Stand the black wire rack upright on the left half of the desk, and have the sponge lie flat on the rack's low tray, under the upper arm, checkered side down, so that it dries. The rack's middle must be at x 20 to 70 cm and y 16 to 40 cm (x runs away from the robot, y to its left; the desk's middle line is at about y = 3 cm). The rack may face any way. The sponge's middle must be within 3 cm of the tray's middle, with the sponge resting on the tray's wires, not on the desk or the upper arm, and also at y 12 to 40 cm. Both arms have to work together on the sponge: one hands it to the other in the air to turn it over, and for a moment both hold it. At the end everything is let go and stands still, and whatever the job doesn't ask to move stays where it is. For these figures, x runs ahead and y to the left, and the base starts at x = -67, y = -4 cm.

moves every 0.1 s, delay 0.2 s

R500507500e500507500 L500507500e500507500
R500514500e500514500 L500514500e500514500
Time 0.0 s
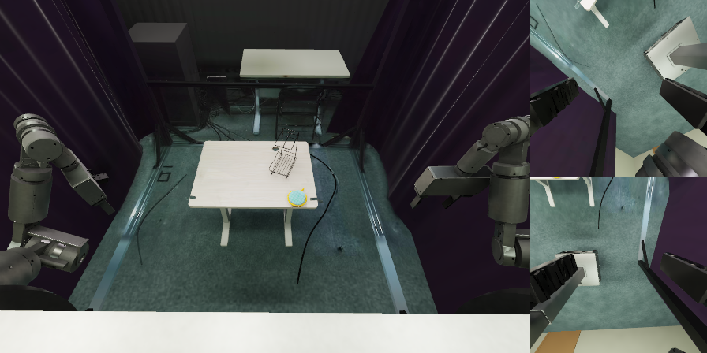C551 R640666349504600501600496498096e666651305 L372664353501600498571498430096e350652311 E500550

R500516499e501518504 L500516499e499518503
R500518500e501520503 L500518500e499520503
R501518501e501519501 L500518500e500519501
R500516500e501519504 L500517499e499519504
R500518500e501521504 L500518500e499520504
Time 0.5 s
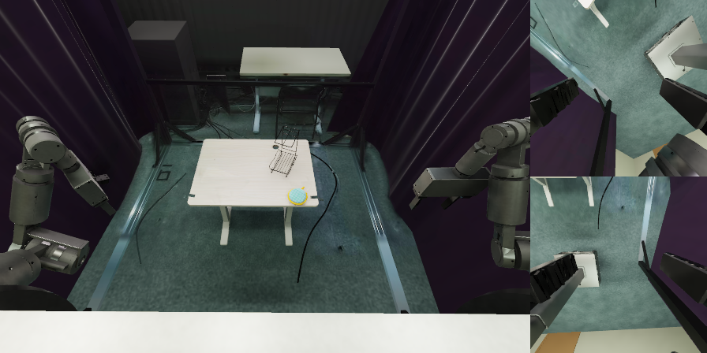C551 R640668349504600501600496498096e665651304 L372666353501600498571498430096e350652310 E500550

R501518500e501519502 L500518501e499519502
R501518500e501518500 L500518501e500518501
R500517499e501519504 L500516499e499519504
R500518500e501520504 L500518500e499520503
R500518501e501518502 L499518500e499519501
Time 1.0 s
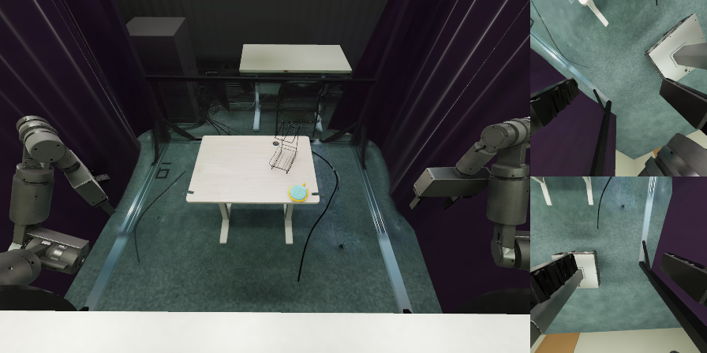C551 R640667349504600501600496498096e665650304 L372665353501600498571498430096e350651311 E500550

R500516500e501519505 L499517499e499519504
R501518500e501521505 L500518500e499521504
R500518500e501519502 L500518500e499519502
R500518500e500518501 L500518501e500518500
R500516500e501518504 L500516499e499518504
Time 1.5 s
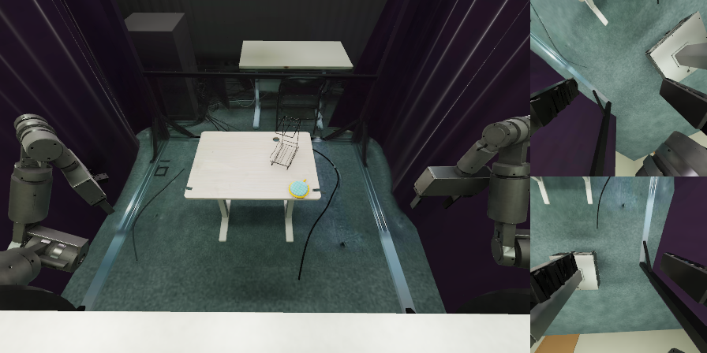C551 R640667349504600501600496498096e665651305 L372665353501600499571498430096e350652311 E500550

R500518501e501520504 L500518500e499520503
R501518500e501519501 L500518500e500519501
R501516499e501519504 L500517499e499519504
R500518500e501520504 L500518501e499520504
R500518500e501519502 L500518500e499519502
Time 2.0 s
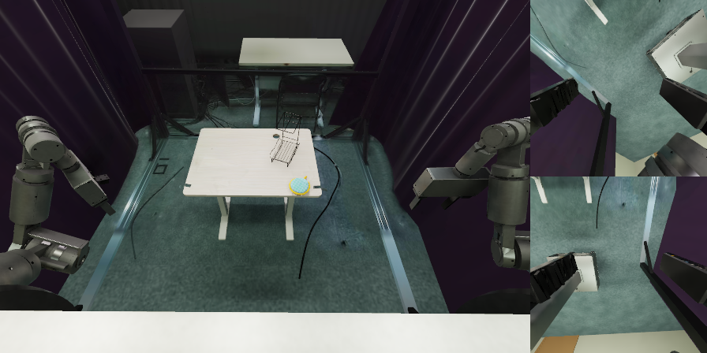C551 R640667349504600501600496498096e665649304 L372665353501600498571498430096e350651310 E500550

R500510500e501513505 L500511499e498513504
R500506501e501509505 L499506500e499509505
R501503500e502506504 L499503500e499506505
R501503500e502506505 L500503500e499506505
R500504501e501505501 L500504501e500505501
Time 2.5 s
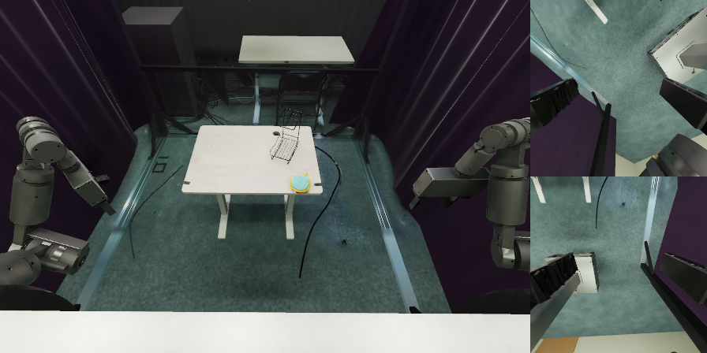C551 R640667349504600501600496498096e665650304 L372665353501600498571498430096e350651310 E500550

R500503500e500503500 L500503500e500503500
R500503500e500504501 L500503500e499503501
R500503500e501504502 L500503500e499504502
R501503500e501504502 L500503499e499504502
R501502500e501505503 L500503499e499505503
